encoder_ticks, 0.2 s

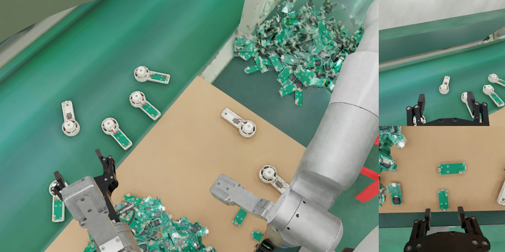R joints 65 12 -110 -115 147 -5 -79, 161 21 58, 1 0 -100, 26 -97 0, 46. L joints 20 14 1 -120 -11 23 -4, 467 219 215, 96 -15 -24, -16 -99 -2, 71. Camera 219 182 804, 29 -25 -92, -65 -76 0
2790,2190,793,741,3721,1987,1151,46,2271,2202,2054,682,1919,2310,2007,71

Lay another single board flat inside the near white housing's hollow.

2785,2186,792,749,3721,1986,1154,45,2271,2202,2054,682,1919,2310,2007,71
